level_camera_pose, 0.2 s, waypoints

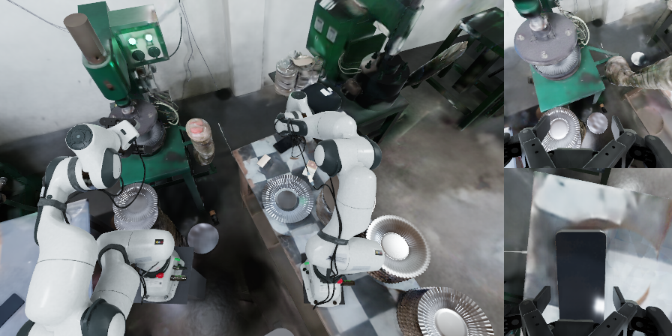R 211 1221 855, 0 100 -3, 59 -2 -81, 90. L -437 862 556, 0 89 46, 100 2 -4, 90. Camera 1245, 1 87 49, 100 -1 0
R553805464500600497559498419090 L391716389500589546600502496090

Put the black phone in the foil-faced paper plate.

R553808464500600500559500419090
